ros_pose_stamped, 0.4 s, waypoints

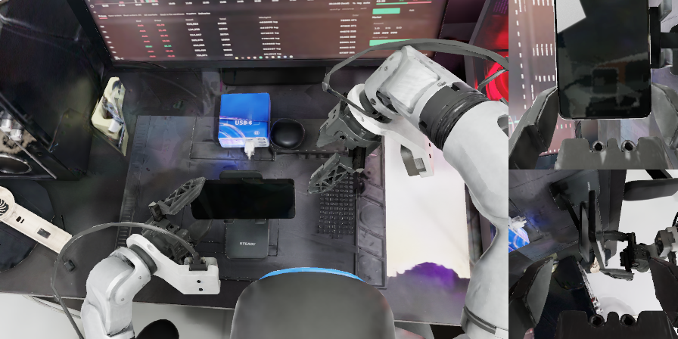R 271 10 221, -26 56 -79, -91 12 39, 83. L 243 176 144, 78 -54 -32, -38 0 -92, 78. Camera 2 8 856, 38 12 -92, 5 -99 -11
right_pose: {position: {x: 0.2714, y: 0.0101, z: 0.2213}, orientation: {x: -0.581, y: 0.746, z: 0.319, w: 0.072}}
right_gripper: {position: 0.0828}
left_pose: {position: {x: 0.2429, y: 0.1760, z: 0.1443}, orientation: {x: -0.452, y: 0.676, z: -0.543, w: 0.211}}
left_gripper: {position: 0.0775}

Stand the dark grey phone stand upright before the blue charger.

right_pose: {position: {x: 0.2716, y: 0.0099, z: 0.2216}, orientation: {x: -0.580, y: 0.746, z: 0.319, w: 0.072}}
right_gripper: {position: 0.0840}
left_pose: {position: {x: 0.2511, y: 0.1758, z: 0.1364}, orientation: {x: -0.453, y: 0.679, z: -0.538, w: 0.210}}
left_gripper: {position: 0.0499}
